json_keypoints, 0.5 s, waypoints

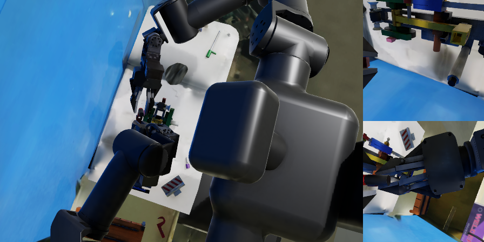R 312 -75 198, -6 85 -53, 93 24 28, 27. L 302 -24 181, 53 -28 -80, 84 30 45, 16. Camera 124 99 1150, 6 -18 -98, -95 -32 0
{"right": {"points": [319.5, -176.4, 261.5, 290.5, -80.4, 191.4, 334.4, -69.1, 204.6]}, "left": {"points": [238.1, 9.6, 277.0, 317.2, -18.9, 189.5, 287.0, -29.7, 173.2]}}

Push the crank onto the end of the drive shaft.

{"right": {"points": [318.6, -163.2, 251.7, 291.1, -66.9, 182.1, 331.9, -56.4, 194.3]}, "left": {"points": [238.3, 9.8, 277.1, 310.5, -21.3, 185.9, 293.7, -27.3, 176.8]}}
